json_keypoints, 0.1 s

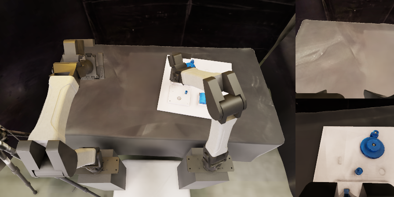R 441 -141 28, 70 -14 -70, -20 -98 -1, 7. L 333 248 212, 72 0 -69, 0 -100 0, 73. Camera -145 14 821, 51 0 -86, -1 -100 -1
{"right": {"points": [357.2, -124.1, 112.8, 443.5, -127.7, 28.4, 438.0, -154.1, 28.2]}, "left": {"points": [246.9, 247.7, 295.5, 333.6, 201.3, 212.5, 333.3, 294.4, 212.3]}}

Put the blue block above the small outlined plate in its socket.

{"right": {"points": [355.7, -124.0, 112.5, 442.9, -120.5, 27.4, 434.0, -162.6, 27.5]}, "left": {"points": [247.0, 247.7, 295.6, 333.6, 201.2, 212.4, 333.3, 294.3, 212.2]}}
